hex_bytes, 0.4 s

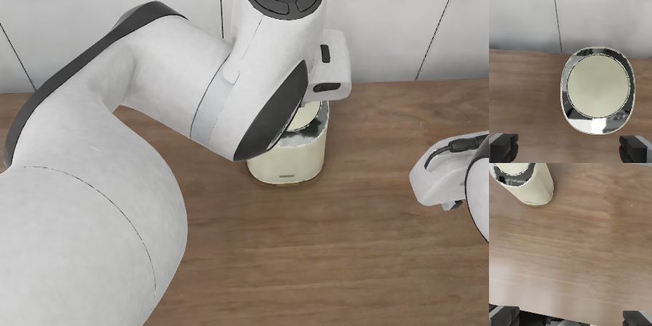R 262 530 267, 0 100 1, 98 0 20, 78. L 26 603 436, -2 96 27, 100 0 8, 77. Camera 838, 0 87 49, 100 0 0

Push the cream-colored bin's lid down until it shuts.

done
